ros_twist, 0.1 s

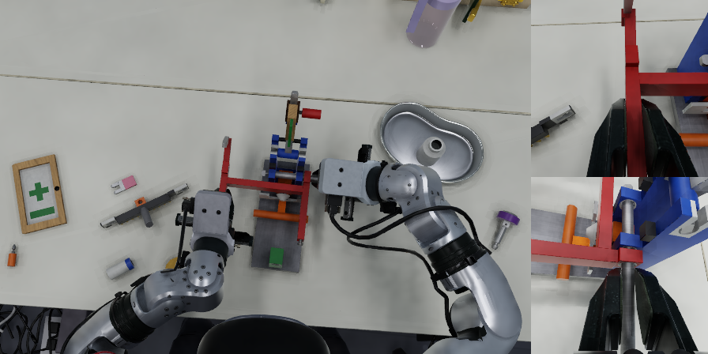R 324 -66 81, 22 72 -65, 96 -6 26, 10. L 296 79 68, 88 -5 -48, -7 -100 -1, 10. Camera 68 2 925, 29 1 -96, 5 -100 0

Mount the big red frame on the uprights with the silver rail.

right_twist: {linear: {x: 0.000, y: 0.000, z: 0.000}, angular: {x: 0.00, y: 0.00, z: 0.00}}
right_gripper: {position: 0.009}
left_twist: {linear: {x: -0.001, y: 0.003, z: 0.003}, angular: {x: -0.01, y: -0.06, z: -0.02}}
left_gripper: {position: 0.000}
